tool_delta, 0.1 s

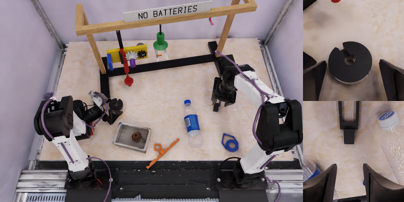R 273 869 473, 6 97 24, 97 -1 -22, 42. L -212 928 495, 74 20 64, 65 1 -76, 86. Camera 960, -3 87 49, 100 4 0

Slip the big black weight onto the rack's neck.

R500500500500500500501 L501496502502501499500
